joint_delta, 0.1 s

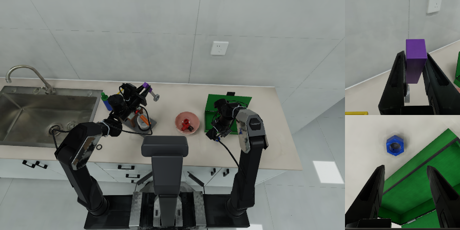R joints 10 112 -83 49 -3 -120, 346 -279 84, 4 0 -100, 77 63 3, 46. L joints -27 99 -58 -53 -8 4, 449 102 345, 83 -56 5, -56 -83 -1, 18. Camera -95 -14 981, 52 -1 -85, 0 -100 1

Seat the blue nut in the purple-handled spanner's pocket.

R488498509503500504501 L500500500500500500482
